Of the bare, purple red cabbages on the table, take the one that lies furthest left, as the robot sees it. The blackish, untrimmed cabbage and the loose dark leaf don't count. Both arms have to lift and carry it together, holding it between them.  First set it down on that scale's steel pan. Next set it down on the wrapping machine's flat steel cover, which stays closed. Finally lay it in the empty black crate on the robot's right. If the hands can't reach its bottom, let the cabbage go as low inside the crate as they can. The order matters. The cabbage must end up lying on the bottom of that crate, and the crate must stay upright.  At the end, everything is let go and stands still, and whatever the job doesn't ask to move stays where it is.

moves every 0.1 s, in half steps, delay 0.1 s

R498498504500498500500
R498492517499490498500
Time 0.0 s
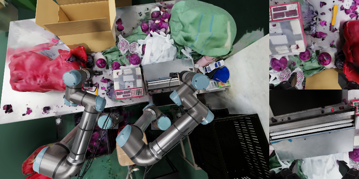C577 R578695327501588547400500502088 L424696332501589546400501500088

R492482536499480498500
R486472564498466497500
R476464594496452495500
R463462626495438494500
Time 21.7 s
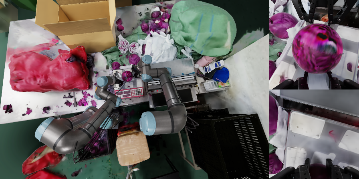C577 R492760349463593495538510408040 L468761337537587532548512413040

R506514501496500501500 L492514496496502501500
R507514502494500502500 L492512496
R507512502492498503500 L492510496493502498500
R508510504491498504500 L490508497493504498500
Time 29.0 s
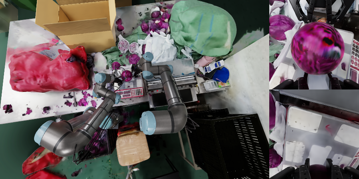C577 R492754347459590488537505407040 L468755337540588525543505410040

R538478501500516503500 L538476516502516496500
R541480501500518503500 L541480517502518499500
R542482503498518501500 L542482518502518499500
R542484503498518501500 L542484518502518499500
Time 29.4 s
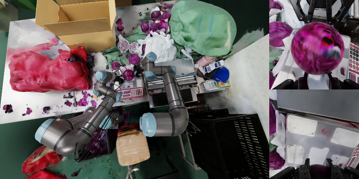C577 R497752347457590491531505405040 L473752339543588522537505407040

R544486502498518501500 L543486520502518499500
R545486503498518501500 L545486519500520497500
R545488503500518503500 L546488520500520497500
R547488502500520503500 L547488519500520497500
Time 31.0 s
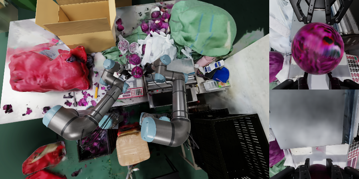C577 R518746348455589503502504400040 L492746347549587509509505401040

R540486502501516502500 L545488516500516497500
R540488502500516500500 L545488516500518497500
R541488501500516500500 L545490516500518497500
R542490503498518501500 L546490518499518498500
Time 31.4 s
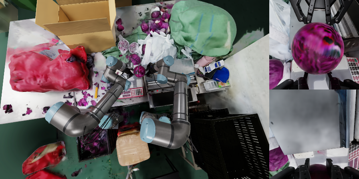C577 R523744349455589507494505400040 L498744349550587505501505400040

R541490501498518501500 L546492518499518498500
R541492501500518503500 L548494516500518500500
R541494501501518502500 L548494516500518500500
R542494503501518502500 L548496516502518499500
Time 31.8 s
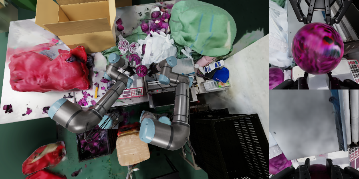C577 R528743349456589509488504401040 L502743351550587502495505400040

R542494503501518502500 L549496518500518497500
R540494502501516502500 L547496515500518497500
R540494502501516502500 L547496515499518498500
R540496502500516500500 L547498515499518498500
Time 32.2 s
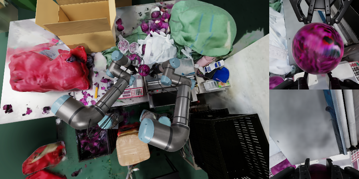C577 R534742349456589513480504402040 L508743354551586498486505401040

R541496504500516500500 L549498515500518500500
R541496504500518500500 L549498515500518500500
R542498503500518500500 L551498517499518498500
R542498503501518502500 L552498516499518498500
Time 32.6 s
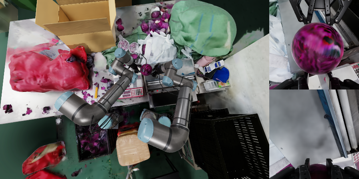C577 R538742349457589515474504404040 L513742355550586494480505402040

R542498503501518502500 L552498516499518498500
R538496504501516502500 L548500514500516497500
R538496504501516502500 L547500515500516497500
R538496504501516502500 L547500515500516497500
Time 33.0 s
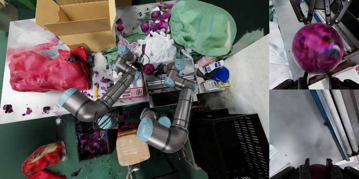C577 R543742349458589519466504406040 L519742357550586490473505404040

R540496502501516502500 L548500514499518498500
R541496504500516500500 L550498512499518498500
R538496504500516500500 L547498512499516498500
R538498504502516499500 L547500512499516498500
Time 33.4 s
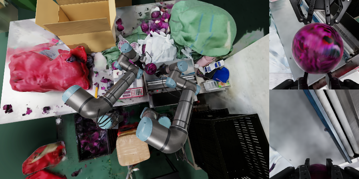C577 R548742349459588522460504409040 L524742359550586487466505406040

R538500504502516499500 L547502512499516498500
R538502504503516500500 L547504512499516498500
R538504504501516502500 L547506512500516500500
R530502503501512502500 L537506509500512500500
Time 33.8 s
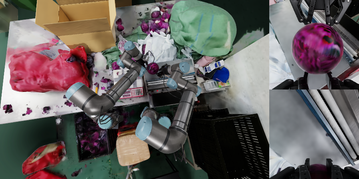C577 R552742349460589524455504411040 L529742361549585484461505408040

R527506502501510502500 L536510508500512500500
R525508503500510500500 L532512506500512500500
R522510503500508500500 L529514505499510498500
R520512503500508500500 L526516505499510498500
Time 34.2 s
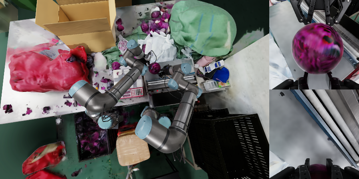C577 R556743350461588526450504414040 L533743362548586481456505410040

R518516504500508500500 L525520503499508498500
R515518503500506500500 L522522503500506500500
R512518503 L520520503
R510514503503504500500 L516516501
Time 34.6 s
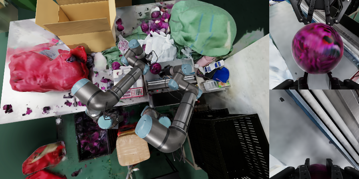C577 R558745350462588527448504415040 L535745363548585480454505412040

R507510502 L513512500
R507512502 L510514500500504500500
R505512504 L510514500
R504510502 L507514500
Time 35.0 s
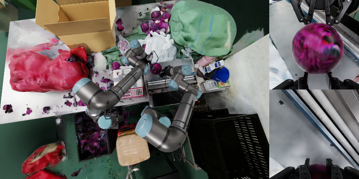C577 R558746350463588528447504416040 L536746363547586480453505412040

R504510502 L506514501
R504512502 L503514500
R504510502 L503512500
R506510501 L501512502
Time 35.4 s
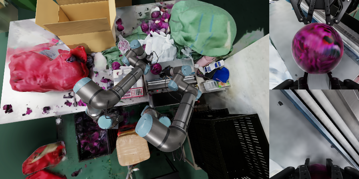C577 R559747350463588529446505416040 L537747363547586479452505412040

R506510501 L500514500
R507510500 L498514501
R507510500 L497514502
R506510498 L497514502
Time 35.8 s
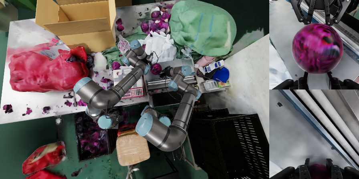C577 R559748350462588529446505416040 L537748363547586479452505413040

R506508498 L497512502
R502506499498502501530 L496512501502498499500
R500504500497504502530 L494512502506496498500
R498504501494506502530 L494512502508492497500
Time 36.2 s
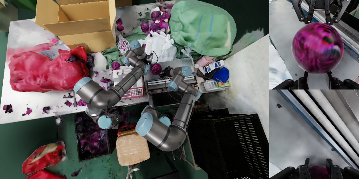C577 R559749349462588529446505416040 L536749364548585479452506413040

R497504500494506502530 L494508502509492496500
R497502500494506502521 L494506502509492496500
R499502498497504502506 L494506502506492495500
R502502499497504502500 L492506503506492495500
